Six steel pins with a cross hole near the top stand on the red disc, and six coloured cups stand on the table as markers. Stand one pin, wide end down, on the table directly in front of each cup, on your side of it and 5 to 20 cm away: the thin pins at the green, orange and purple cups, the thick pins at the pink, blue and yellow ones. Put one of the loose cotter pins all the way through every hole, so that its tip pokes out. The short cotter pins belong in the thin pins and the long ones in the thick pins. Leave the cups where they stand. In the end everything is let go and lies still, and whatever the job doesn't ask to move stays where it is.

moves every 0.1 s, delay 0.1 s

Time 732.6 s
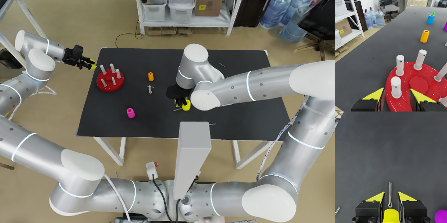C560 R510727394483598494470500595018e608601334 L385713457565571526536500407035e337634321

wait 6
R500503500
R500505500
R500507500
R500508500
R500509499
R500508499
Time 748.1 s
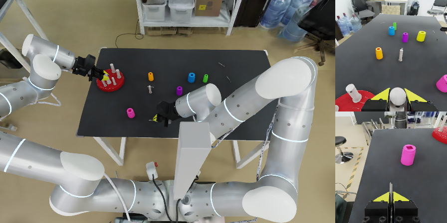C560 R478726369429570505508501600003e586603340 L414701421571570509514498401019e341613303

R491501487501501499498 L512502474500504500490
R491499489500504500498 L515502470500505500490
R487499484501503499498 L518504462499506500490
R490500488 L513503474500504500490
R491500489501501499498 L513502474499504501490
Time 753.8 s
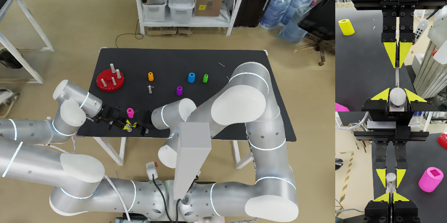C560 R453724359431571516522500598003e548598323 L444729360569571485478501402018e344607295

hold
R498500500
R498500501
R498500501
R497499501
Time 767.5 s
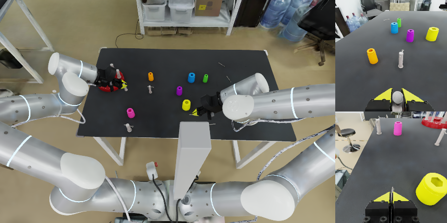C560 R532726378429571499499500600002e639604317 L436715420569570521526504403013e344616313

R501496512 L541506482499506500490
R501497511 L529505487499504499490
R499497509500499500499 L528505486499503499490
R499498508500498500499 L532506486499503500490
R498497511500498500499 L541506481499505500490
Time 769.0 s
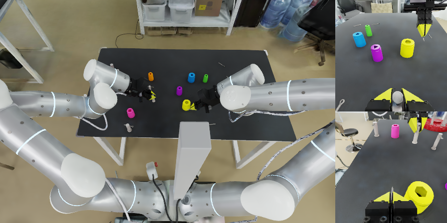C560 R529724385430571495494501600002e637604321 L478720402571570508509502400013e354622333

R494499501 L531506486499504500490
R493499501 L538506483499505500490
R494500500 L527505488499503500490
R494500501 L527505488499503500490
R494499501 L530506487499504501490
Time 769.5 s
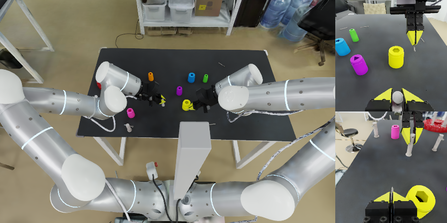C560 R527724385430571495494500600002e636604322 L492721396571570504504501400013e361623340

R493499501 L538506483500505500490
R495499501 L525505489500503500490e513507515
R495500501 L523506488499503500490
R495499501 L523506491499503500490
R495499501 L526505489500504500490
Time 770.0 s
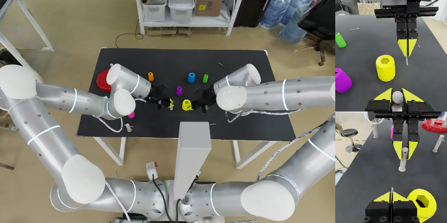C560 R525724385430571495494501600002e635604323 L504723390571571500499501400013e368625347

R496499501 L517504492
R497500501 L513507494
R497499501 L511510495
R497499501 L511511493499502501490
R497499501 L509509494
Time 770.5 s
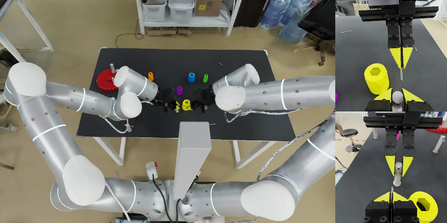C560 R523724385430571495494501600002e634604324 L512725387571571498496501400013e374627352

R497500501 L507506498
R497499501 L504506498
R497499501 L502507498
R498499501 L501508498
R498499501 L501508499
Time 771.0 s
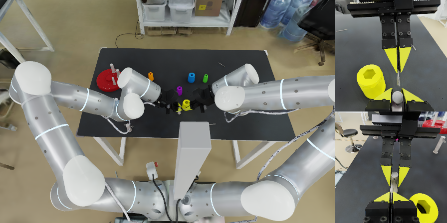C560 R523724385430571495494501600002e633604324 L514727386570571497495501400013e377628354

R498499501 L500508499
R497499501 L500506499
R497500500 L500504499
R498500500 L500503499
L499503500
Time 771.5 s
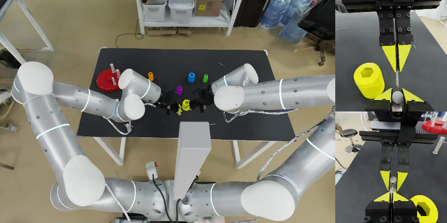C560 R522724386430571495494500600002e633604325 L514729386570571497495501400013e377630355

L499503500
L499502500
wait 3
R499501500
hold
R498501500
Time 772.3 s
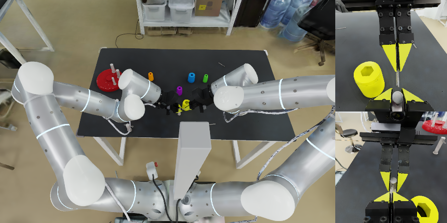C560 R522724386430571495494501600002e632604325 L514730386570571497495500400013e377630355

hold
R498500500
R498500500
R497500500
R498500500
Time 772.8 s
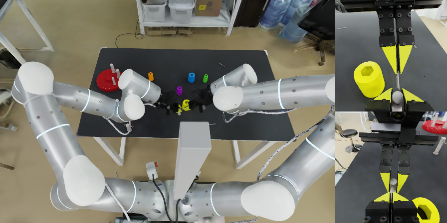C560 R521724386430571495494501600002e632604325 L514730386570571497495500400013e377630355

R498500500
hold
R498500500
hold
R498500500
R498500500
R497500500
R500500500
hold
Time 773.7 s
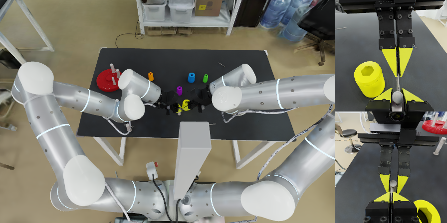C560 R520724386430571495494501600002e631604326 L514730386570571497495501400013e377630355

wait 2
R503500500
R505501500
R505501500
R506501499
R507501499
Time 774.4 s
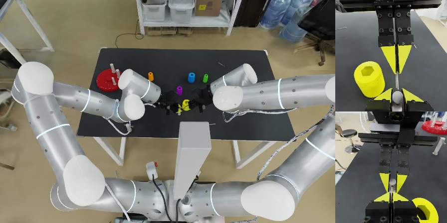C560 R521724386430571495494500600002e632605325 L514730386570571497495501400013e377630355

R506502499
R503502500
R500502499
R499502499
R498502499
hold
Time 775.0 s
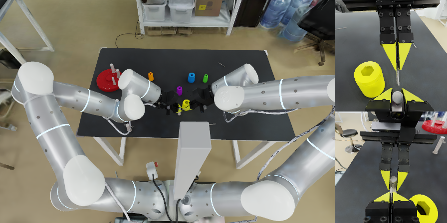C560 R522724386430571495494500600002e633605325 L514730386570571497495501400013e377630355

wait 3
R499500500
R498500501
R498500501
R497500501
R497499501
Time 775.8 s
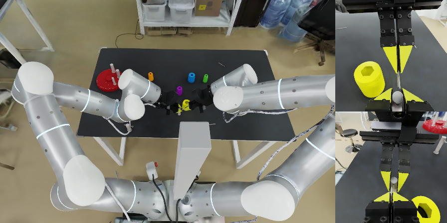C560 R521725386430571495494501600002e632605325 L514730386570571497495501400013e377630355

R497499501
R498499501
R498499501
R498499501
R498499501
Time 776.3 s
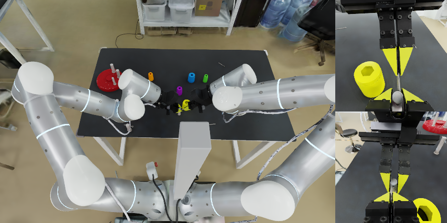C560 R520725386430571495494501600002e632605326 L514730386570571497495501400013e377630355

R499499501
R499499501
R499499502
R499499502
R500500500
R500500500
hold
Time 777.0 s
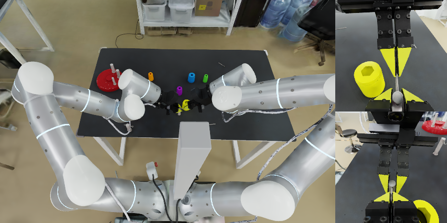C560 R520724386430571495494500600002e631605326 L514730386570571497495501400013e377630355

hold
R503500499
R506500499
R509501499
R510501500
R510502499
R510501499
R510502498
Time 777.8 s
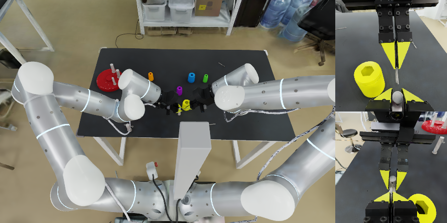C560 R523724386430571495494500600002e634605324 L514730386570571497495501400013e377630355

R510501499
R510502499
R510501499
R510502498
R510502499
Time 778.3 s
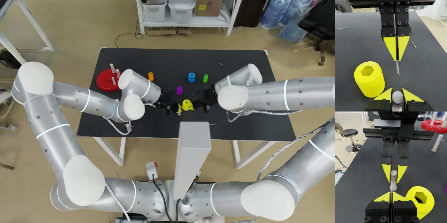C560 R527724386430571495494500600002e636605322 L514730386570571497495501400013e377630355

R510502499
R510501499
R510501498
R510501499
R507502499
